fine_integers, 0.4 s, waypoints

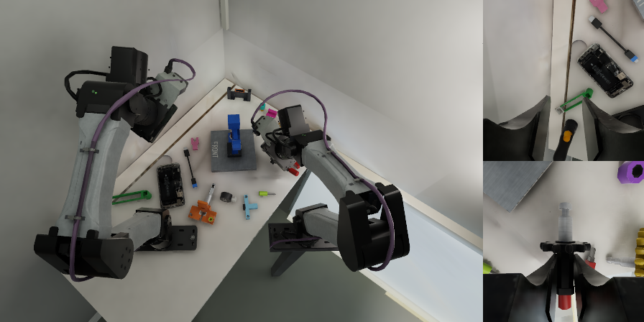R 223 -144 53, 42 24 -88, 71 -69 15, 17. L 216 204 244, 50 -5 -86, -56 -78 -28, 36. Camera -192 -8 837, 47 -2 -88, -2 -100 1
22295,-14439,5262,-27322,-12219,-7679,1663,21614,20376,24383,-27396,9891,-7680,3588

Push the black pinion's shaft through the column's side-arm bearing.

22435,-14423,6318,-27354,-12138,-7918,392,21644,20318,24422,-27387,10015,-7763,3503
